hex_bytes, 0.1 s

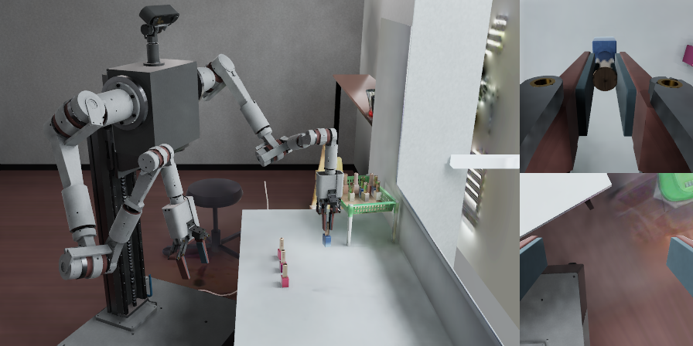R -164 697 1173, 22 97 -11, -46 0 -89, 78. L 229 773 1598, 0 100 -1, -98 0 -21, 13. Base. Camera 943, 0 34 94, 100 0 0

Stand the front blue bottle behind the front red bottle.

8008008008008008000009058A988B7F77FF802ECE800800800
